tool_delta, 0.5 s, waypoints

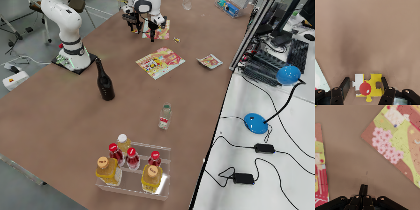R 10 824 1189, 0 100 1, -11 1 -99, 0. L -139 865 1364, 0 100 -1, -91 1 41, 59. Camera 873, 5 82 56, 100 -6 0

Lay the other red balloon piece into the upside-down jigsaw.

R500500500500500500501 L469478456500499449490
